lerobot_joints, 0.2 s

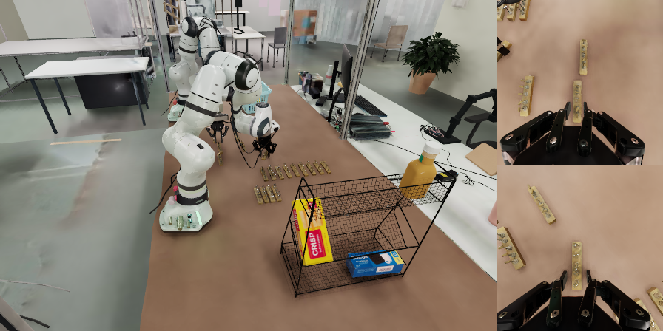R joints 30 29 13 -130 -11 172 -9, 416 -109 19, 11 19 -98, 86 -51 0, 46. L joints -34 19 -27 -148 36 180 -6, 165 56 49, 0 -29 -96, -100 -3 1, 34. Camera 41 -1402 865, 17 81 -57, 98 -21 0
{"right_j1.pos": 29.7, "right_j2.pos": 28.6, "right_j3.pos": 12.5, "right_j4.pos": -129.7, "right_j5.pos": -10.9, "right_j6.pos": 171.6, "right_j7.pos": -8.8, "right_grip.pos": 51, "left_j1.pos": -34.2, "left_j2.pos": 19.0, "left_j3.pos": -26.8, "left_j4.pos": -148.0, "left_j5.pos": 36.3, "left_j6.pos": 179.5, "left_j7.pos": -5.7, "left_grip.pos": 38}

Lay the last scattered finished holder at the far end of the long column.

{"right_j1.pos": 29.8, "right_j2.pos": 29.1, "right_j3.pos": 12.4, "right_j4.pos": -129.7, "right_j5.pos": -10.8, "right_j6.pos": 173.7, "right_j7.pos": -8.4, "right_grip.pos": 52, "left_j1.pos": -18.4, "left_j2.pos": 14.7, "left_j3.pos": -43.6, "left_j4.pos": -150.4, "left_j5.pos": 29.4, "left_j6.pos": 175.2, "left_j7.pos": 1.0, "left_grip.pos": 38}
